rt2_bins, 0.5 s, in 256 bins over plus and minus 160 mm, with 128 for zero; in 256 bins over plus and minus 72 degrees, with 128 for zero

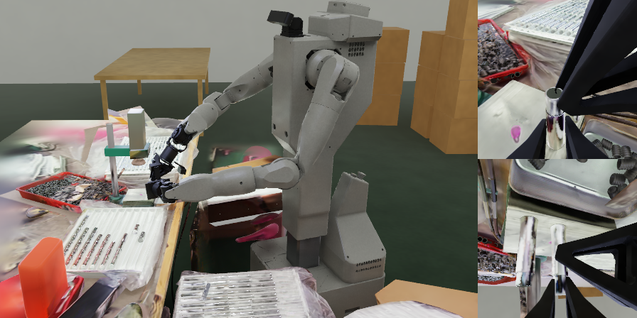R 674 -64 95, 62 7 -78, -8 100 2, 9. L 684 -52 59, 17 -95 -25, -98 -18 2, 16. Camera 950 1770 840, -31 -89 -34, -94 33 0

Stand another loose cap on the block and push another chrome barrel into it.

0 127 128 127 128 129 127 187 126 128 128 129 129 127 224
